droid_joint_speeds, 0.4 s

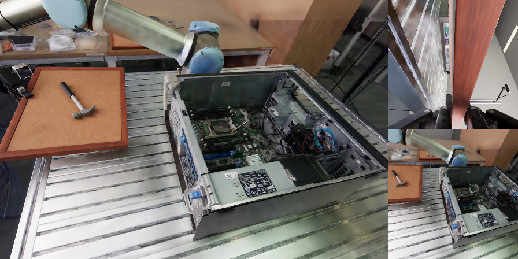R joints -14 -19 39 -21 -56 -89, 601 139 66, -66 75 1, 1 0 100, 17. Camera 301 744 508, -28 -63 -73, -95 29 12

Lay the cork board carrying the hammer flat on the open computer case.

[0.20, -0.39, 0.20, 0.19, 0.20, 0.00, 1.00]
